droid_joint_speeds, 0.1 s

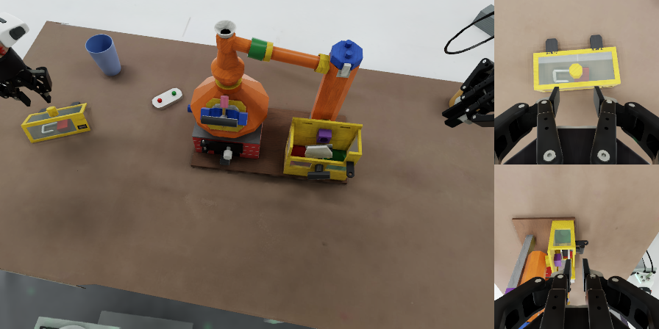R joints 44 -1 -44 -100 24 93 84, 537 -298 303, -8 41 -91, -100 -8 6, 17. L joints -28 10 47 -114 -10 123 6, 548 619 118, 3 0 -100, 37 -93 1, 48. Camera 140 4 763, 45 8 -89, 19 -98 1

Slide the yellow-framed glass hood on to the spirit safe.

[0.00, 0.00, 0.00, 0.00, 0.00, 0.00, 0.00, 0.80, 0.02, 0.08, -0.01, 0.01, -0.05, 0.02, -0.04, 0.45]
